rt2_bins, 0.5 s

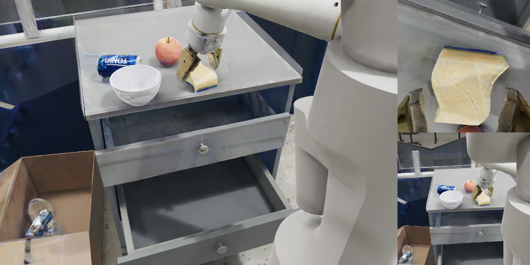R 637 -56 22, 25 7 -97, -26 96 0, 99. Camera -152 233 514, 72 -27 -64, -35 -94 0

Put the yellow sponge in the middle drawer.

0 128 128 127 127 129 129 190
